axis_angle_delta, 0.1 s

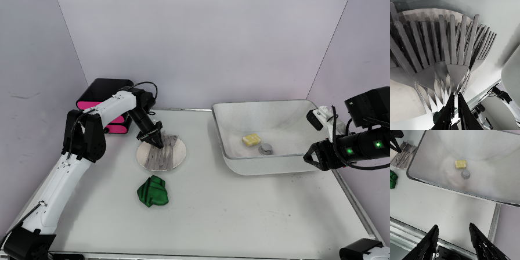R 218 -316 261, 53 21 -82, 38 -93 0, 50. L 443 152 50, -21 -50 -84, 9 -87 49, 5. Camera -166 4 677, 75 1 -66, 3 -100 2

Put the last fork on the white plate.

right position: 0.0 0.0 0.0; rotation: 0.44 -0.06 0.90 0.1; gripper: 5.0
left position: -0.1 0.0 0.0; rotation: 0.19 0.98 -0.08 0.4; gripper: 1.8
